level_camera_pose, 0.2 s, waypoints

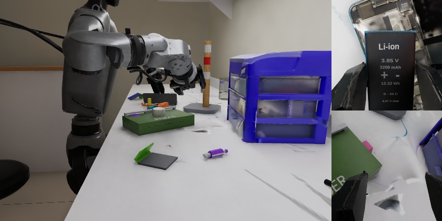R 74 89 686, 30 55 78, 95 -25 -19, 54. L -24 164 1125, 37 93 -10, -39 5 -92, 44. Camera 208, 0 21 98, 100 0 0
R518522421530555578595475481054 L494541531537593490461505408044

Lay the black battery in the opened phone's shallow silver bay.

R515523423515559579597475500054 L498541531537593494479502402000
